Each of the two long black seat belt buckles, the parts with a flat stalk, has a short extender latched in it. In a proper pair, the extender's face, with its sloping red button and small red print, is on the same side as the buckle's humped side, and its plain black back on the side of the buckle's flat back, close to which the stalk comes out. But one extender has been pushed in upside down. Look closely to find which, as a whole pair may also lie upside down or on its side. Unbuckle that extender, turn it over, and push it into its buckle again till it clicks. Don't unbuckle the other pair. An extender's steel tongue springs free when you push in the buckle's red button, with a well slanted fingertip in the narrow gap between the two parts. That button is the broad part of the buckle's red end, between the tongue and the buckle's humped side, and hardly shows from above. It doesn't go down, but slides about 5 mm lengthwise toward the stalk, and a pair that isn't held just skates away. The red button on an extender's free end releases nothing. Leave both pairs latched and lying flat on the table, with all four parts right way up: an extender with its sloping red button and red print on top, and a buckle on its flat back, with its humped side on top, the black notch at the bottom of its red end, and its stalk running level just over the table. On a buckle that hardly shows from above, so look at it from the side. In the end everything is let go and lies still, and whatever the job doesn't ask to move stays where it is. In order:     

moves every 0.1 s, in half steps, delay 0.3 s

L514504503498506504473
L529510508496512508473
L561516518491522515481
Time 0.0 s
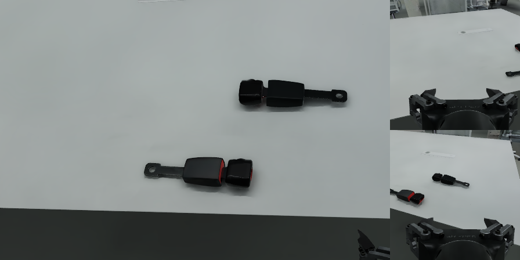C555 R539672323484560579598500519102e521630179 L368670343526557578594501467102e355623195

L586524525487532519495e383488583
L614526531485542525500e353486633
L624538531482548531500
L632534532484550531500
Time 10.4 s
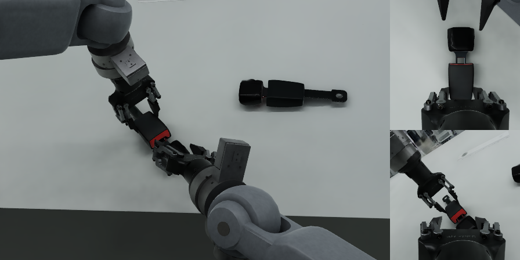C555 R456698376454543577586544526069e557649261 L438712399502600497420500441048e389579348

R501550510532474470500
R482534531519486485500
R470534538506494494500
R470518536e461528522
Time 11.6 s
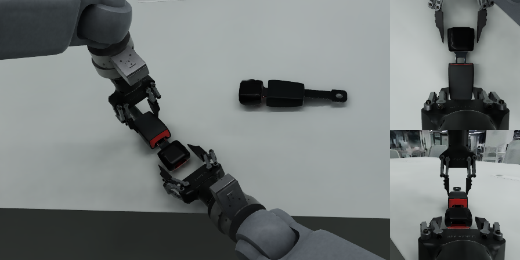C555 R451712381443531577581501559069e554651267 L438712399502600497420500441048e389579348

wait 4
R500500500500500500460
R502500498500500500460
R502500498500500500460
R500500500500500500460
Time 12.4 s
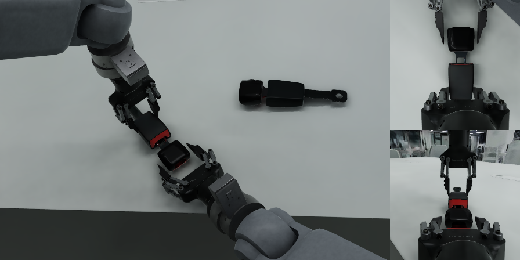C555 R451712381443531576580501559058e554651267 L438712399502600497420500441048e389579348

R502500498500500500460
R502500498500500500460
R508498492 Le484512499
R511498483 L500498500e482512499
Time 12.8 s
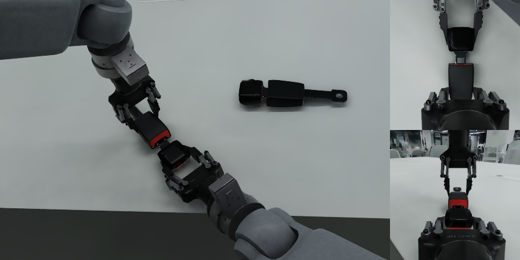C555 R451712381443531576580501559053e554651267 L438712399502600497420500441048e389580348

R519494479496500504490 L506494500502500494490
R521488479492500508490 L506490504504500492490
R521478489481502521490 L505484510509500483490
R518470497472502532490 L509478516513500475490
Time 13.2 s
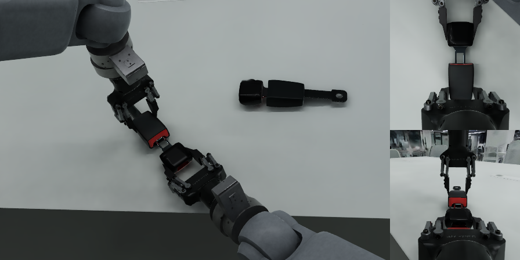C555 R453712378443531576580502560053e556649265 L438712399504600498420501441048e385580348

R519462513466502540490 L511474517516498469490e407500481
R519458523459504548490 L517472521518498463490e400510476
R520456531457506551490e496504494 L521474519518498459490
R520462533457508549490e490510495 L521476519520500459490
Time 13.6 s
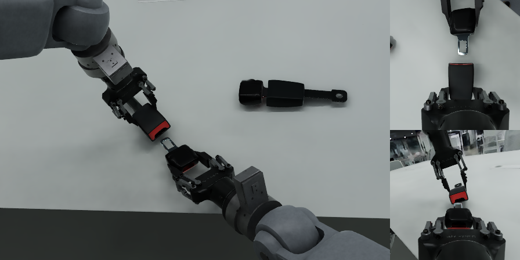C555 R456707376436533570577532556053e560647263 L439707403520598507422520441048e375578346

R516468531457512551490 L519478521520500459490
R512470529457512551490 L517480523520498459490
R512474529455514551490 L518482527520498459490
R512476533455516551490 L518484527520498459490e454560471
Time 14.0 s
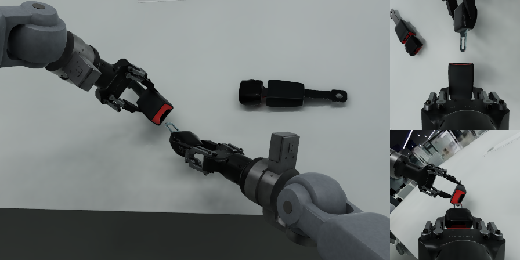C555 R459699382428529563559573534053e559648263 L443703409548585521434551444048e358582341

R508480534457518551490 L514488531522498459490e466570474
R508484534457518551490e464528494 L510490533522496459490
R506488530459518550490 L508494534520496463490
R508490532461520548490 L508494534520496463490
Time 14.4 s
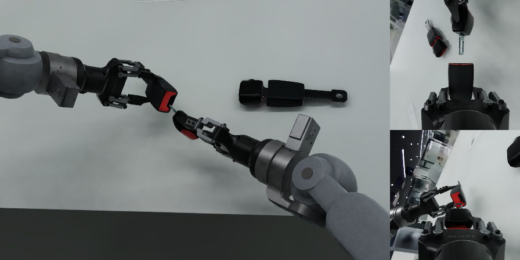C555 R461693388425521563528596500053e555651263 L447699414571562533455576453048e350592336

R504496526468516540490 L506496530516498471490
R501498520478514529490 L503502522511498479490
R501500510487508517490e500498506 L499496520509498487490
R500500504492504508490e513492509 L499498510506500496490
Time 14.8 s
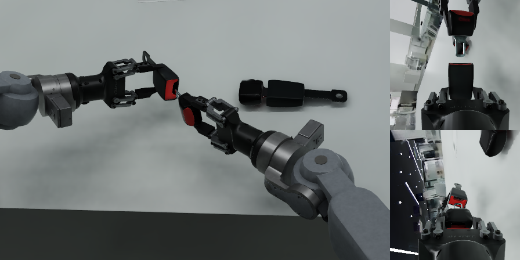C555 R462691394427514567492596472053e549655262 L450699419584537540478590463048e351604334

L500498506
L502496504
L504496500
L502496500
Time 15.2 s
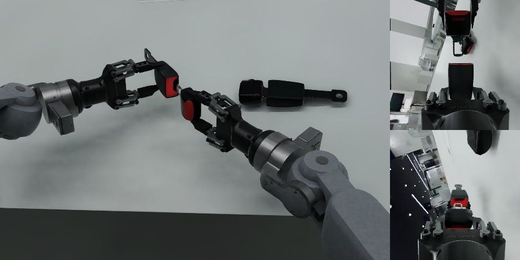C555 R463691396429513569483592466053e548656263 L449699421585531543483593466048e353609334

L502496502
hold
hold
hold
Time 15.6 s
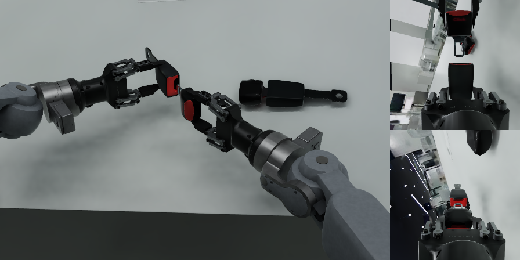C555 R463691396429513569483592466053e548656263 L450698421585530542484593467048e353609334

hold
R500502502502498502490
R502504504502494502490
R505510512502492502490
R505510518504492504490
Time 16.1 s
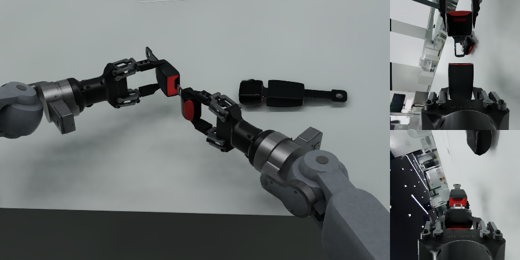C555 R463690396428512569483592466053e548656264 L450698421585530542484593467048e353609334

R499512522502494504490e503486546
R493514522500496502490e505484546
R493510518
R495508514
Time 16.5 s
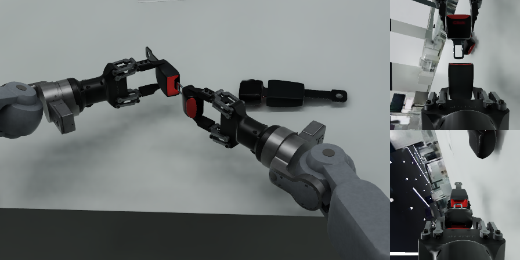C555 R463692398425508565482593467053e548655268 L450698421585530542484593467048e353609333

R492504508
R498502506e511488517 L504500496
R500502504e513486515 L502500496
R502504500
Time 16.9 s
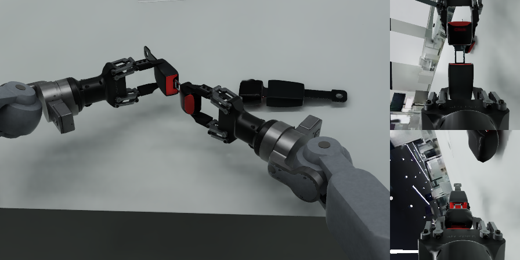C555 R462693401424508564483593467053e548653274 L450698422585531543483593467048e353609333

hold
hold
hold
hold
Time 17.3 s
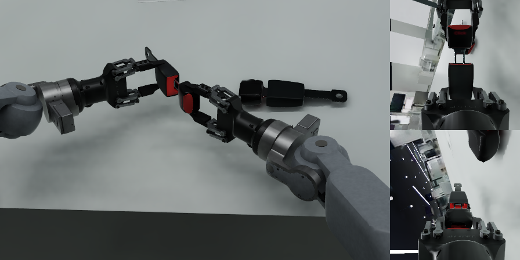C555 R461693401424508564483593467053e549652276 L450698422585530542483593467048e353609333

R496504506
R493504512
R487506523
R484506529
R485504525e492488537
R489504523e498486534 L506500496
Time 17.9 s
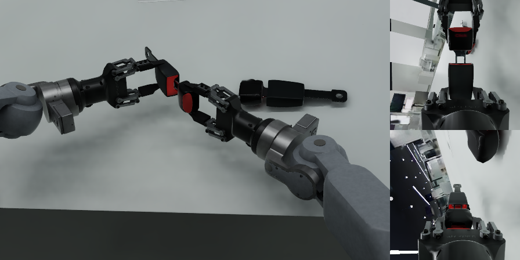C555 R460694403424508564482593467053e548652278 L450698422585530543484593467048e353609333

R493502514 L508500496
R498500508 L508500496
R504496496 L504500498
R507496490e522486501 L504500498
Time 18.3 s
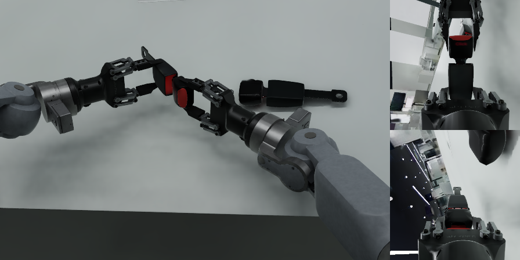C555 R458695407424508564483593467053e546651282 L449698422585530543484593467048e353609333

R509494487e524484501
R505496488
R502494494 L496500504
R500496496 L494500506
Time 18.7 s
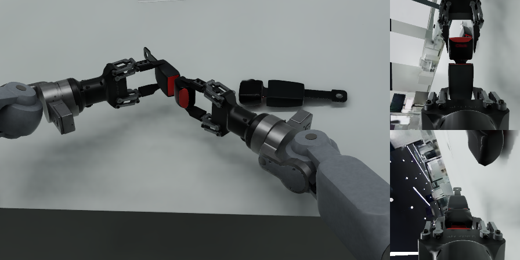C555 R459695406424509564482593467053e548650282 L450698421586530542484593467048e353609333

R498496498 L492500506
R498496498 L494500506
R498496498 L494500504
R498496498 L494500504
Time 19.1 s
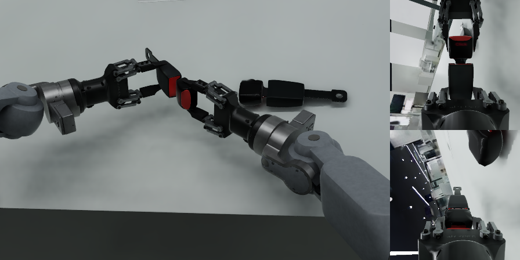C555 R460694405424509564483593467053e550649282 L451698421586530542484593467048e353609333

R498498498 L494500504
L494500504
L494500504
L496500504
L496500504
L496500504
L496500504
L496500504
L496500504
L496500504
L496500504
R500498498500500502522 L496500504
R500498498500500502522 L494500502
R510500491500500500519 L492500502498498502490
R521504485500500498506 L505498490496502502490
R540504472 L491500484491506513490
R552500461496502498500e550476465 L467506484485506525490
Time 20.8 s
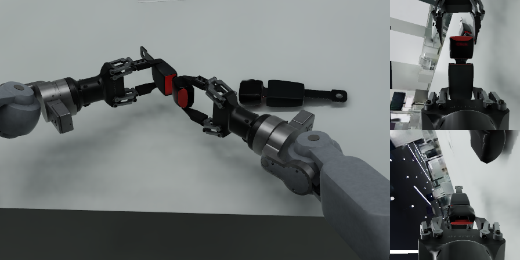C555 R460693404424507564482593467073e551648281 L447699423584532544482592466048e352608333

R566502466485506491500e562466456 L437506486480506541490
R566504470475508485500 L425510478475510552490
R560498493463514480500 L417506477473510556490
R555500511454518475500 L410510475471510558490e503448510
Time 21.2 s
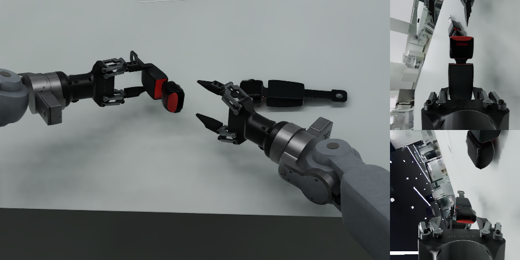C555 R470694398425513565484591463073e559644276 L438702421576553538463583458048e349600334

R545492523450518471500e506492504 L408514475471512560490e521464517
R548494531446520469500e482510527 L409512481471510560490
R544488537446524473500 L417510489473510558490
R544490537446524471500 L415516489475510556490
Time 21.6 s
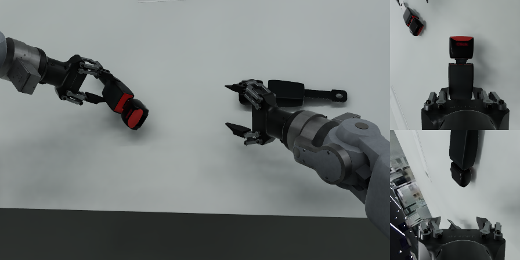C555 R484698398440550562495575435073e566637274 L415706417546587518431548446048e350587336

R546492541446522471500e440492612 L431524492480508543490e562520526
R546500539446522469500e421488623 L450526495486506531490e549532517
R544502539446524473500 L476526493493502516490
R546500539446524471500 L496520498496502506490
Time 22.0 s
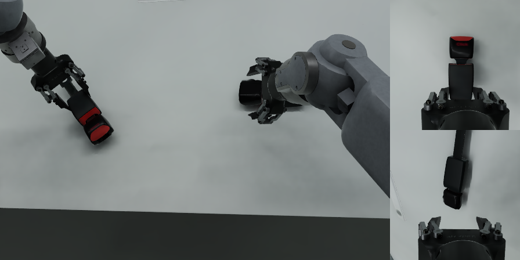C555 R494699403464584542496543410073e559634289 L398709415509600500417508445048e361585342

R546504533456520474500e412440613 L502516496
R536504526467516480500e415448587 L504510494
R521508511477510489500 L506506494
R512504507488506495500 L506504494
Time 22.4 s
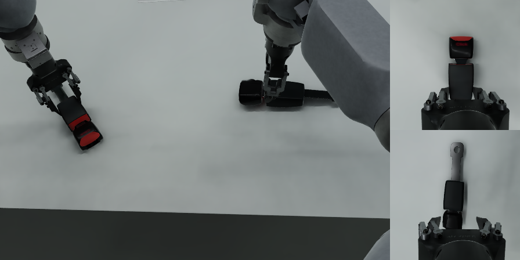C555 R503699409487598512487510401073e545627312 L394713415502600497416500445048e366589344

R506504502494504496500 L506504494
R504502500 L508504494
L508504494
L506504494
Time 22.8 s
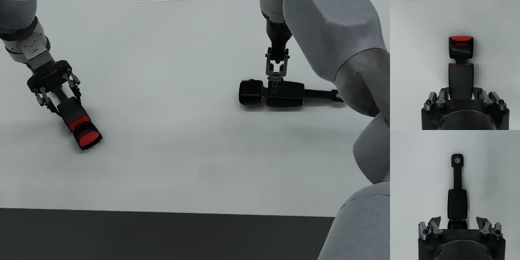C555 R506700411492600502482500402073e536621321 L394713415502600497417500445048e367590344

L504502496
L502502496
hold
hold
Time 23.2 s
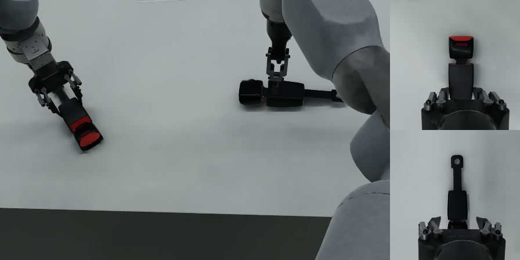C555 R506700411493600501482500402073e535621322 L395713414502600496416500446048e367590344

hold
hold
R498510500500498502500 L500500500500500500524
R496520502 L500498500500500500524
R494538500500498502500 L500488500500500500521
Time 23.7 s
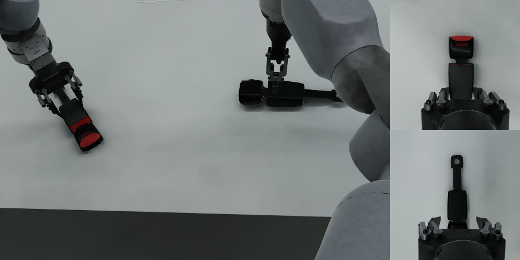C555 R506700410493600501482500402073e535621322 L395713414502600496416499446048e367590344

R492552498 L500478502500500500507
R494554496 L496456502
R494548498500498502500 L496438502
R496532498 L500430504
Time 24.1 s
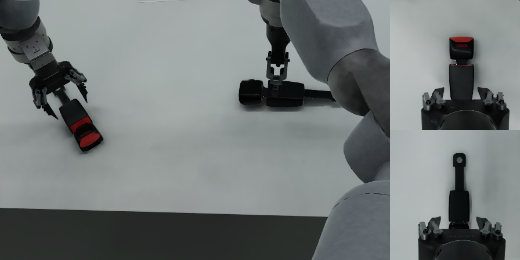C555 R506706411493600502483501401073e533622322 L395711414502600496415499447071e366588344

R498520496 L504432502
R498508500 L502452500e475484491
R496504500 L500470500e479496491
R496502500 L502490498
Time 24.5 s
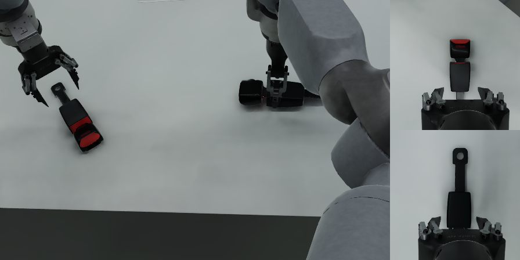C555 R506713411492600502484501401073e530624322 L394698414502600496416499446071e363582343

hold
hold
hold
hold
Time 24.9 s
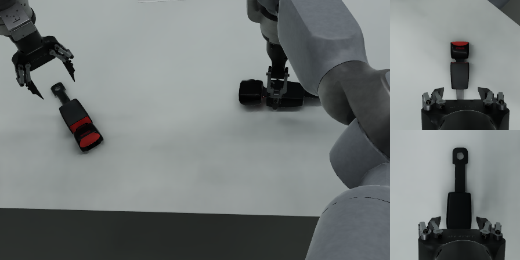C555 R505713411492600502484501401073e530624322 L395695414502600496416499446071e360580342

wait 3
R500500500500500500460 L506498498504502492500
R500498500500500500460 L514496493507502486500
R500498500500500500460 L527494482512506471500
R500498500500500500460 L545492475518510457500
R500496500500500500460 L552490465521512445500
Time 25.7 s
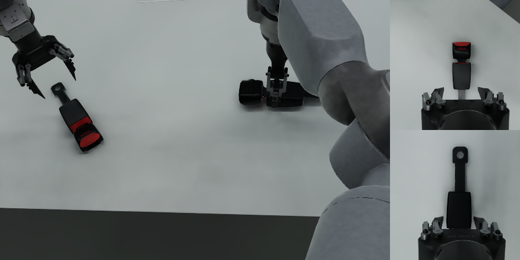C555 R505713411492600502484501401051e530625322 L395694414507600499416505447071e355580339

R500494500500500500460 L564488458524514438500
R496480498502498502490 L565488452524514436500e415550423
R492468498506496504490 L565488452524514436500e436560434
R476456497519490509490 L564486458524514436500
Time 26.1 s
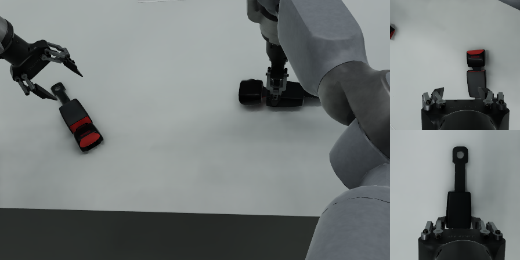C555 R505713411492600502484500401051e531625321 L405691411544589514422545457071e338583328

R459452492529482514490 L560488458522514437500
R439458482541472524490 L554490463522512437500
R425464476550466529490 L546492467522510439500
R420470469552466531490e535586380 L543494473521508447500
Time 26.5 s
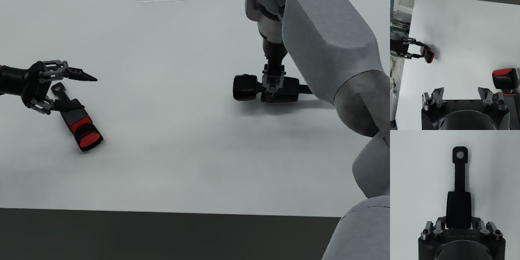C555 R500706410485598512491511401051e539630313 L420687402581554521450584478071e329594317

R418470469552464531490e511586381 L533498480518506457500
R416470469552466533490 L517502489510504473500
R424472470552468531490 L510504495507502484500
R426474468552466531490 L502500502504500492500
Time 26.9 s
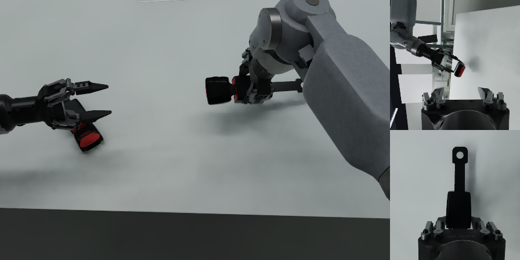C555 R483700406458582539509547412051e549642293 L429684396597514520486599495071e333608318

R424476468552466529490e484536439 L502504500e509494514
R428478470550468529490e476530461 Le507486514
R422478472550468533490 L504502498
R424480472550466531490 L502502496
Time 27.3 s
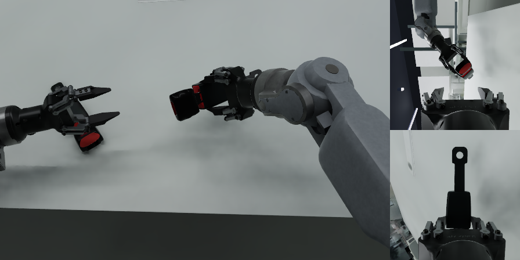C555 R467693400431551551514580441051e549651278 L430684395598507520494600498071e337613319

R422486470548466529490e530438594 L502502498
R434488472545468523490e521424621
R444490475543468522490e483444617 Le507488512
R461500478533476514490e467466588 Le507486514
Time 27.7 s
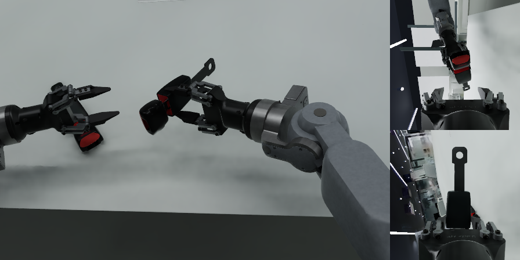C555 R450687395412514546502597475051e547651281 L430684395598507519493600498071e338611321

R471502490520484507490e465480560
R488502501508494502490
R498498506
R500496502
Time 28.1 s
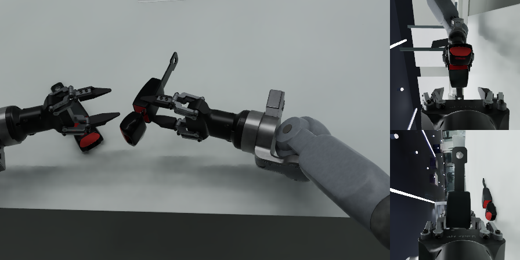C555 R441686390405494532493600497051e546643295 L430684395598507519493600498071e338610322

R498494502
R498494502
R498494502
R498494502
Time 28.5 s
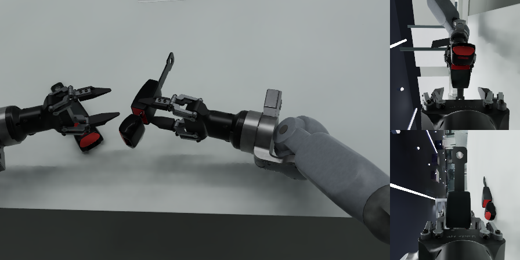C555 R442686391405494532493600498051e544643298 L430684395598507519493600498071e338610322

R500496502
hold
hold
hold
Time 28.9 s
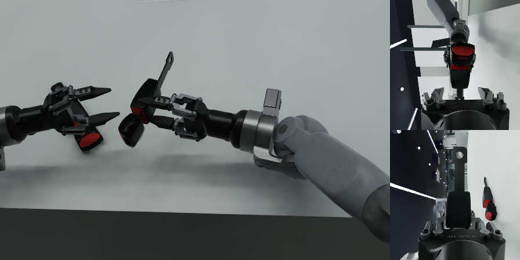C555 R441685391405494532493600498051e544643298 L430684395598507519493600498071e339610322

hold
L510500501500500502500
L520500505502498502500
L541500508502498502500
L555502509500498502500
L563500510
L563500510500498502500
L549502509
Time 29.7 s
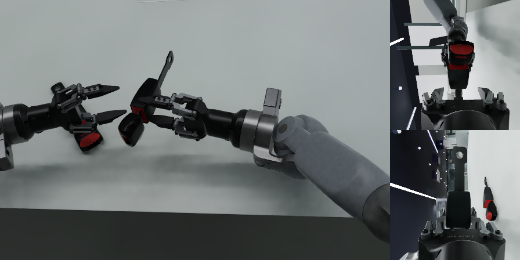C555 R441685391405494532493600499051e544643298 L437685397597509521491600499071e340610324

L536498504
L520500503
L510500503
Le508496508
